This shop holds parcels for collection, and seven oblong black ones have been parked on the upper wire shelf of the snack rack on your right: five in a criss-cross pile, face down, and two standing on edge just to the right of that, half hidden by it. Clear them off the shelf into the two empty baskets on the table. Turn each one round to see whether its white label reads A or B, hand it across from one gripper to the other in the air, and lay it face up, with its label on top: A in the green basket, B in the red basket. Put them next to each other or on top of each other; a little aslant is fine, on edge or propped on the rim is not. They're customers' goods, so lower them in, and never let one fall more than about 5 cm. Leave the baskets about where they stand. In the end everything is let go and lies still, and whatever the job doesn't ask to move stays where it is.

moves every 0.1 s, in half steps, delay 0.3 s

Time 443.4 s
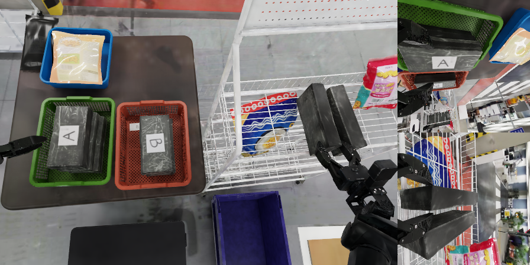C569 R624688317491543590599500510058e573618210 L398707314572553545559419502073e333623219

R498502502500500500460 L493490495
R498500500500500500460 L493490495
L494490497
L495496497
L497500496
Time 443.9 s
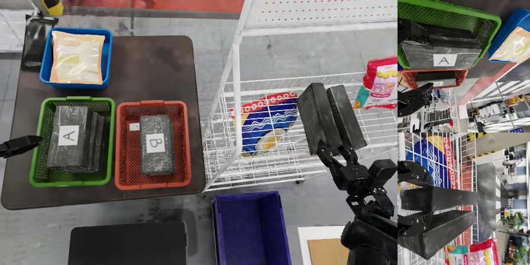C569 R624688317491543590599500510048e572618211 L396704313572553545559419502073e332621217

L497502496
hold
hold
hold
hold
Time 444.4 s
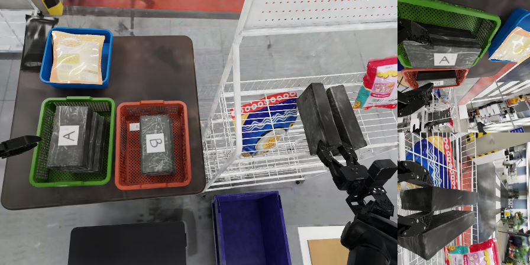C569 R624688317491543590599500510048e573617210 L396703312572553544559419502073e331620217

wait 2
R483482492505496493490 L504496499500500500506
R468464484512492484490 L508494499500498498506
R455450478515488480490 L512490500500498498505
R451444479515488478490 L512492498
R455454482511490480490 L510492501502498498500
R453454484514490482490 L510492499
R451448483515490480490 L512492496500498498500
R455454480513492480490 L510490499
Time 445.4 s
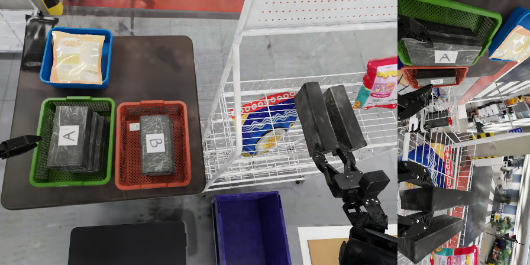C569 R615679312491536593597484516048e574612197 L398701312572553545558419503078e330619216

R453454480513492480490 L512490498502498498500
R451450479515492478490 L514490498502496498500
R455452480513494480490 L514492496
R453452480513494480490 L514490496500498498500
R449448479515494478490 L514488498501496496500
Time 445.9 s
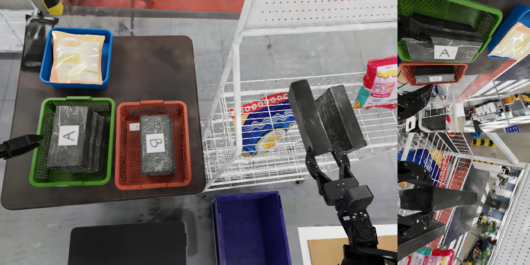C569 R603669307490527596591464520048e574605187 L400699312572551547557418504078e330619214

R453452480513494480490 L514490498
R453450482513494480490 L516490496500498498500
R449446481515496478490e475494453 L516486500500496498500
R451452483515496480490e474498455 L518486496499496496500
R451452483515496480490 L518488496
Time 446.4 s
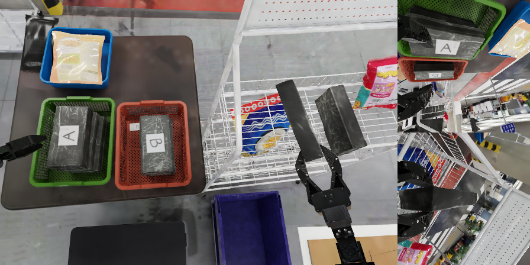C569 R591658301490519598581444520048e572600176 L404696311571550549555416505078e330619212

R447450483515496478490 L516488496502496498500
R449454483513496480490 L516486500
R445454483513498480490 L517490494499498496500
R443454482515498478490 L518486498499496496500
R441454484513496478490 L518486498499496496500
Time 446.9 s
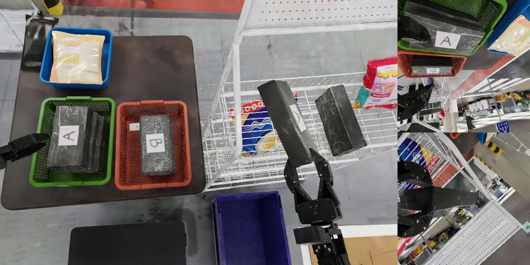C569 R579648296489510599567427515048e565598165 L408693311571548552553415506078e329619210

R442458486513498478490 L520486495501496496500
R438458486513500478490 L518486498501496496500
R444466490512498484490 L517488494
R446470491510498486490 L520486497499496496500
R446476491508500485490e460512473 L524482499499494496500
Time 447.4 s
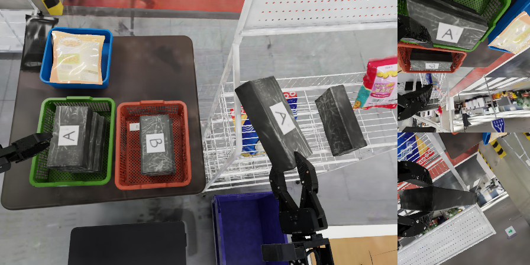C569 R565639291489502599550414507048e557597156 L412690311570545555550414508078e329619208

R441476494508500487490e460514475 L529480494501494494500
R441478498511498488490 L527478494501494494500
R442482502509498489490 L527482494499494494500
R442488504507500489490 L528480496501496494500
R440492506505500493490 L529480494501496494500
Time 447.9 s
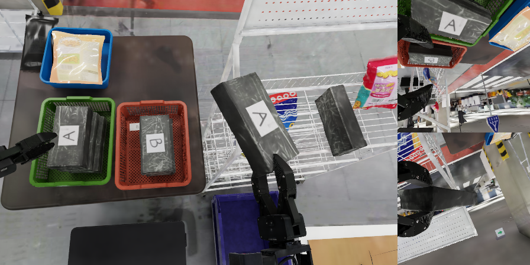C569 R551634288488497599536407502048e548598149 L417686310569543558546412510078e330620206

R441494508505498495490 L528480496499494496500
R443500510503498495490 L530480496499494494500
R443504512501498496490e499512504 L530478496501494494500e514520484
R443508514e505514507 L527480494501494494500e514520482
R441510514502498498490 L527478494501496494500
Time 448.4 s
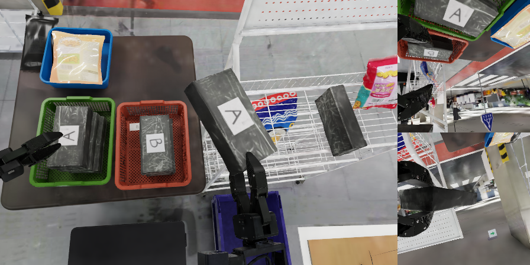C569 R537634289488495599528404499048e542602147 L423681309568540562542410512078e331622204

R444512518 L526480496501496494500
R444510520500498500490 L526478498501494494500
R446512520e500532516 L528480496501494496500
R448514519500498500490e502534518 L529480494501496494500
R446518520 L529482492499496494500
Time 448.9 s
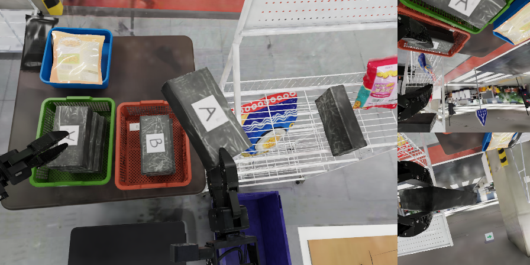C569 R523638293487497599524403500048e541607148 L429676309566536565537408514078e334625201

R448516521498496500490 L527484494499496496500
R450520521 L527482494501496494500
R452518521500498500490 L525484494501496494500
R452522521498498502490 L525486492501496496500
R453522523498498500490 L525484494501496496500
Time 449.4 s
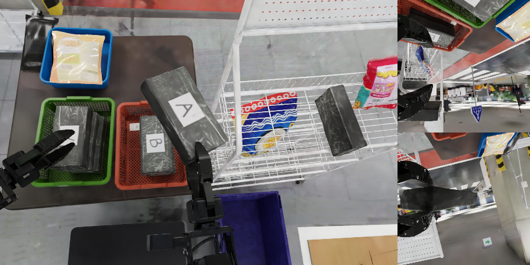C569 R511644297485500599523403503048e539616152 L435671308565534569533407515078e337629199

R453522523498498500490e494540529 L525484494499496494500
R453520523498498500490e496538531 L524484495499496494500
R443526526496498501490 L525482494501496496500
R439530529496498501490 L527482494501496496500
R437530529498498500490e481546541 L527482494501496494500
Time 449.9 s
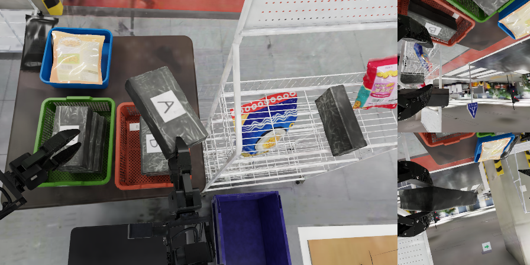C569 R500651302484503599522403507048e536626158 L440667307563531571528405516078e341633197

R462516519e500528532 L518488496
R460516518498496500490 L518490496499498496500
R457522522 L516490498e523516489
R455520522498498500490 L520488495501498496500e522516487
R464518519e499524535 L510488499
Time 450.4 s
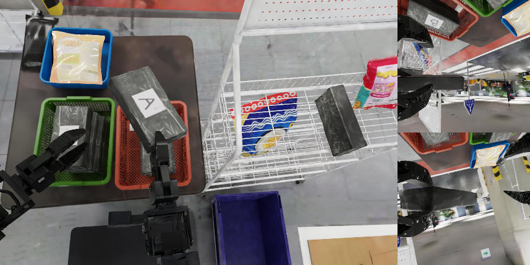C569 R488659307483507598522403511048e532636165 L445663307561528574525404516078e345637195

R474512516500498500490e509518533 L510492497500498498500
R474508514 L510494497
R479506511500498500490 L510494499502498498500
R485504510 L508496499
R487502510e509510523 L508498497
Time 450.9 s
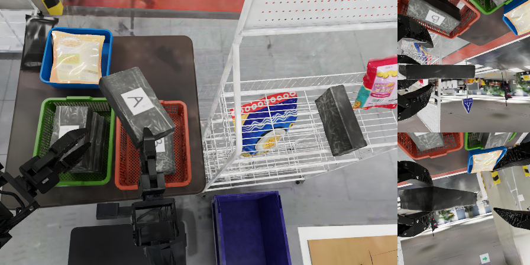C569 R480664311482510598521403513048e529641171 L448661306561527575523404516078e349639194

R487500510500500500490e513510524 L504498499
R483500508 L504498499
R483502506 L506496499500498498500
R491500505 L506496499
R497494506e510504513 L506498497
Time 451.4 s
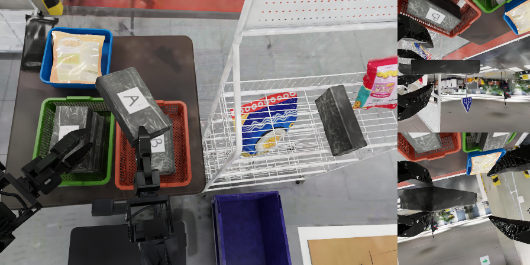C569 R476666313482511598521403515048e530643175 L449661306560526576522404516078e350640193

R499492506e512502513
R497492505
R496492503
R498492502
R498494502
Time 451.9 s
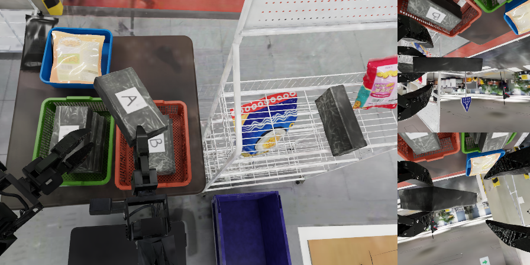C569 R475667313482511598521403515048e530644177 L450660306560526576521404516078e351641193

R498496502
hold
hold
hold
L510504515
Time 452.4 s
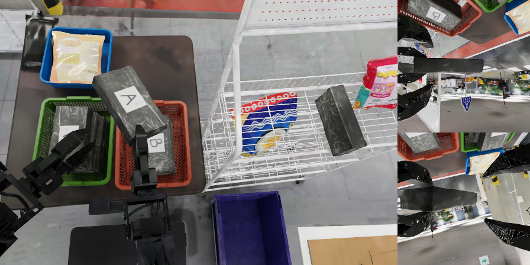C569 R475667314482511598522403514048e530644177 L450660306560526576521404516078e351641193

L522508531500502500500
L530510540
L530508542502502500500
L532510540
L528510541
L527510537
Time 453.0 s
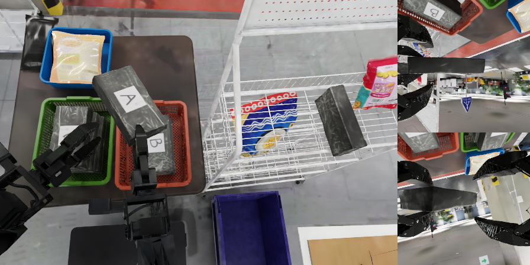C569 R474667314482510598522403514048e530644178 L454662311560525575521404516078e356644198

L524508531
L520508526
L510504515
L508504513
L510504513
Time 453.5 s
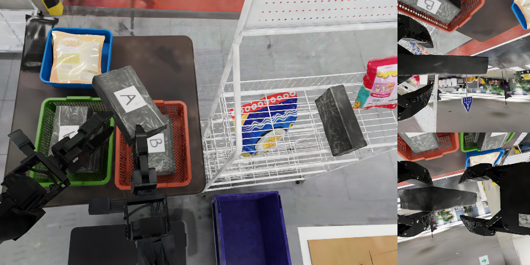C569 R474667314482510598521403514048e530644178 L461664320561525575521403515078e363648205

L510504515
L508504513
L508504513
L510504511
L507504509
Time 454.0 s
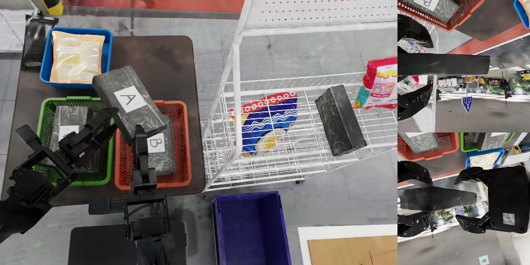C569 R474666314482510598521403514048e530644178 L464665323561525575521403515078e366649208

L503504506500502502460
L501502504500502502460
L499502504500500500460e506502497
L498502502500500500460e505502495
L498498502500500500460
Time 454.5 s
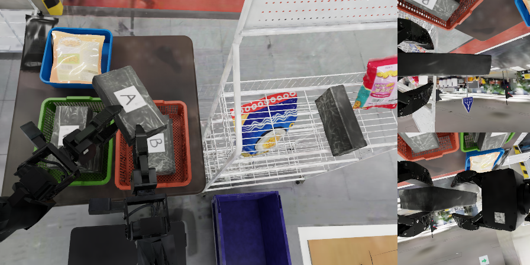C569 R474666314482510598521403514048e530644178 L465666325561525575521403515072e368650210

L498498502500500500460
L498498502502500500460
hold
hold
hold
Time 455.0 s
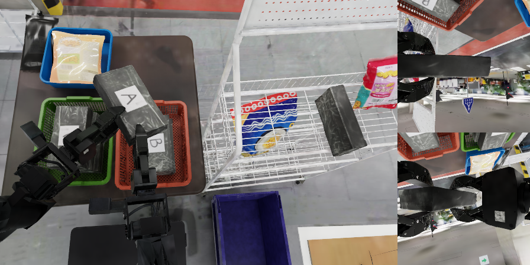C569 R475666314482510598521403514048e530644178 L465666325561525575522404515048e368650210

hold
R500502498498500500533
R500500498498500500533
R521506493496502501530
R545512488494504501516
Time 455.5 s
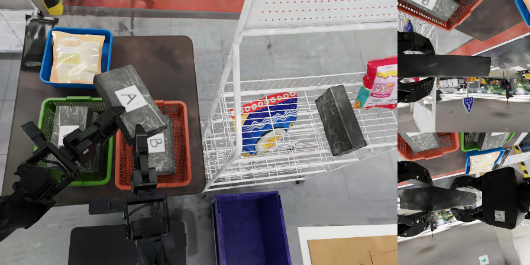C569 R475666314482510598521403514048e530644177 L465666325561525575522403514048e368650209

R558512484494504501505e542474484 L494506499498502502490
R558508484494504501500e542472484 L484508498496504503490
R561506486492504501500 L476508499499504504490
R561506488492504503500 L476504501499504504490
R567504487493506505512 L475506497498506502490
